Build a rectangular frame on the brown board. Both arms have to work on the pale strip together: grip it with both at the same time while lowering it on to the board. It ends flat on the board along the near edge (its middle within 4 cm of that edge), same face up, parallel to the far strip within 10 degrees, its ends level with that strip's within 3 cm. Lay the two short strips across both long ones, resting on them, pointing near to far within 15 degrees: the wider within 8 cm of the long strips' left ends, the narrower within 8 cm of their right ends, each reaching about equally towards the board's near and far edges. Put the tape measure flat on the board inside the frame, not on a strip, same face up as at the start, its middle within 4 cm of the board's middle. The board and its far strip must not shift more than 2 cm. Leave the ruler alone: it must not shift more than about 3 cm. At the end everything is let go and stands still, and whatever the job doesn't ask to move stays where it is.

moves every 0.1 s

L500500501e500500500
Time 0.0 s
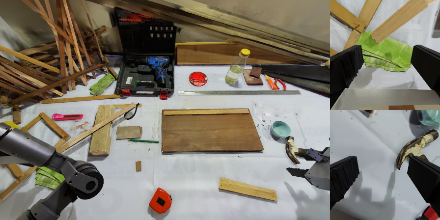C560 R619637272498598521579489560072e658618235 L393635275501600497600499502072e440608263

L499501501501500500500e498502500
L496501504502500500500e496503501
L494501508503499500500e493503502
L493501511505499500500e492504502
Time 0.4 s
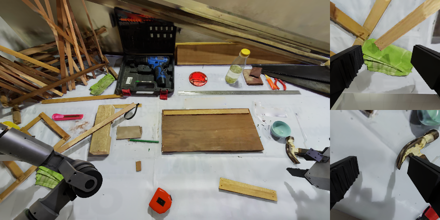C560 R619637272498598521579489560072e658618235 L391634279501600503600499501072e438608264

L491500514506500501500e490505502
L489499516507500501500e488505502
L488498518508500501500e486506503
L487497520509501501500e484506503
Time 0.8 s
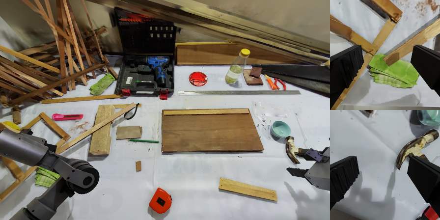C560 R619637272498598521579489560072e658618235 L387633287499599516600501500072e433610265

L486495522509501501500e482507503
L487493522509501502500e481507502
L487492522510502502500e480508502
L487490523510503502500e479507502
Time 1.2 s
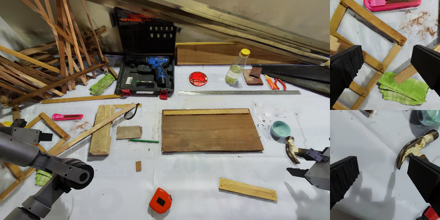C560 R619637272498598521579489560072e658618235 L382629298498595532600503497072e425613266

L487488523510504502500e477507501
L490487521510505502500e476507500
L492486521509506502500e475508499
L494487519508506502500e475507499
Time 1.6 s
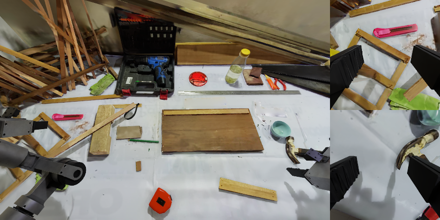C560 R619637272498598521579489560072e658618235 L378622309499589546599508489072e415615267

L496486517508507503500e474508497
L499487515507508503500e473507496
L502488512505509503500e472506496
L505490509504510503500e472506495
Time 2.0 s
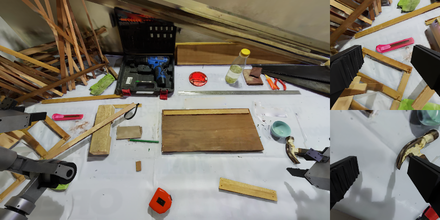C560 R619637272498598521579489560072e658618235 L380616316502583556596514476072e403618266

L507493506503510503500e473505494
L510496503501510503500e473504494
L511499500499511503500e472503493
L512502496498511503500e473502493
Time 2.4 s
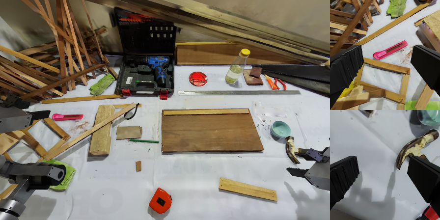C560 R619637272498598521579489560072e658618235 L385613317508582556590518460072e392619263

L513505493496511503500e474502492
L514508490495511503500e474501492
L513511487494510503500e475501491
L512514483492510504500e477500491
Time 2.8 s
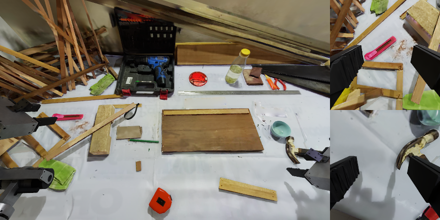C560 R619637272498598521579489560072e658618235 L392616313514586548581518444072e382620260

L511515481491509504500e478499491
L509516479491508503500e479499491
L507517477491508503500e480500490
L506517477490507503500e482499491
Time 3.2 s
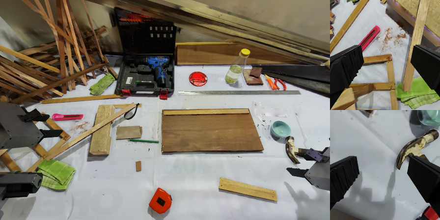C560 R619637272498598521579489560072e658618235 L397623304515593535572514432072e373619257

L505517476490506503500e483498491
L503515476491506502500e485498492
L501514477491505502500e486498492
L500513479491504503500e488498494
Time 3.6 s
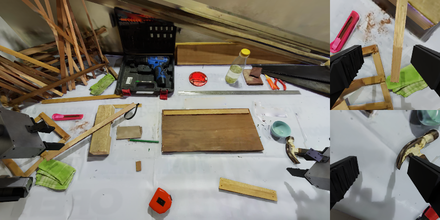C560 R619637272498598521579489560072e658618235 L399629294514597520564507424072e367618254

L499511480492503503500e490498495
L499509483493502502500e491498495
L498507487495502501500e493499495
L498505490496501501500e495500497
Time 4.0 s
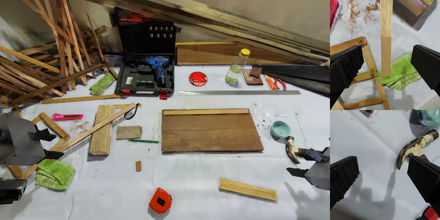C560 R619637272498598521579489560072e658618235 L400632287512599511561501421072e364617252

L498503494e497500498
L498501498e499500499
hold
hold
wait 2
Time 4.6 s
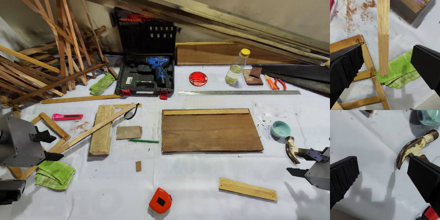C560 R619637272498598521579489560072e658618235 L400633286512599510561500421072e363617252

L497506500500500500472
L495511500500500500472
L494513499500500500491
L494514499
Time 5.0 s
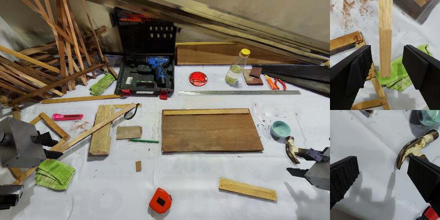C560 R619637272498598521579489560072e658618235 L398637286512599510561501420046e362619248

L495510499
L497509499
L499510500
L500507499
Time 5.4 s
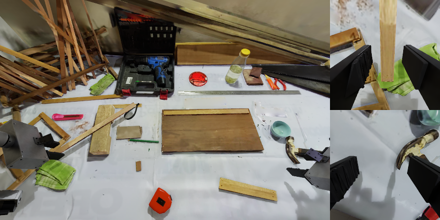C560 R619637272498598521579489560072e658618235 L397641286512599510561500421045e360621245

L500503499
L500501500500500500471
L499501500500500500471
L499500500500500500491
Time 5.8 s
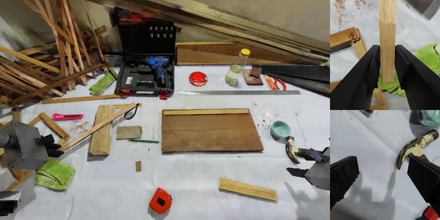C560 R619637272498598521579489560072e658618235 L397641286512599510561500421021e360622245

hold
hold
hold
L500495500500500500480
L500488500
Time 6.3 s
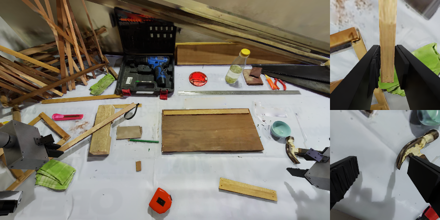C560 R619637272498598521579489560072e658618235 L397640286512599510561500420020e360621246

L501485500500500500481
L500486501500500500481
L500486501500500500481
L500485501e495487507
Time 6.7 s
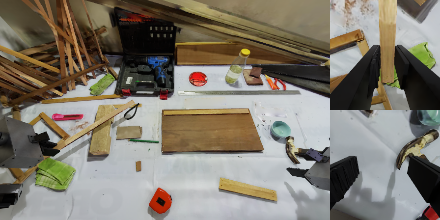C560 R619637272498598521579489560072e658618235 L397634286512599509561500421020e361618250

L500485501e493485506
L499488501
L500494500
hold
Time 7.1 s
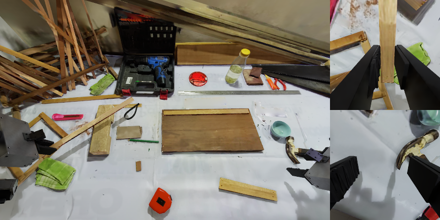C560 R619637272498598521579489560072e658618235 L397631286512599510561500421020e360614252

hold
hold
L506501503500501499490e503500502
L523504507498504497490e512500509
L546507512495509495490e524499517
